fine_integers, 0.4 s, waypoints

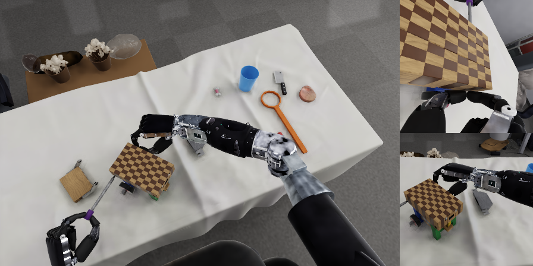R 454 40 97, -1 84 -54, 54 46 71, 0, tips 27 31 139, 16 53 137, 2 26 75, -14 30 76, -32 34 79. L 327 204 97, 68 -74 1, 51 48 72, 13, tips -16 30 138, -5 67 134, 6 33 70, 22 35 69, 39 39 69. Camera 125 -7 764, 41 -18 -89, -39 -92 1
45434,3961,9680,-7034,-24361,-13309,0,2697,3125,13853,1570,5346,13672,179,2637,7458,-1442,2967,7612,-3174,3353,7875,32669,20434,9746,11341,10727,-252,1302,-1554,2997,13841,-498,6708,13448,569,3304,6953,2209,3455,6863,3873,3878,6950

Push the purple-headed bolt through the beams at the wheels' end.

45428,3968,9681,-7025,-24364,-13308,0,2696,3122,13854,1570,5331,13664,179,2637,7457,-1442,2967,7611,-3174,3353,7874,33185,19881,9845,11360,10717,-243,0,-1554,2960,13853,-498,6704,13447,569,3305,6953,2208,3457,6856,3873,3878,6949
